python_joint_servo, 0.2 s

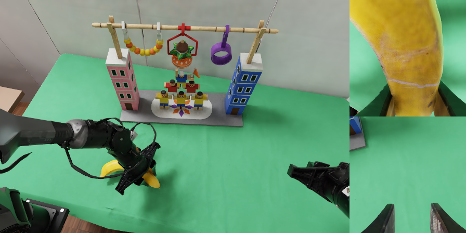R joints -6 43 -43 0 54 0, 216 -329 255, 62 -5 -78, -10 -100 -2, 29. L joints -43 102 -46 -33 33 -83, 177 50 46, -10 -32 -94, 92 -40 4, 29. Camera 10 -66 724, 49 11 -86, 21 -98 0
right.servo_j([-0.097, 0.753, -0.751, 0.002, 0.949, -0.002])
right.gripper.move(0.029)
left.servo_j([-0.752, 1.783, -0.796, -0.569, 0.572, -1.441])
left.gripper.move(0.029)

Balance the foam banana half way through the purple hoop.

left.servo_j([-0.745, 1.784, -0.830, -0.524, 0.628, -1.247])
left.gripper.move(0.000)
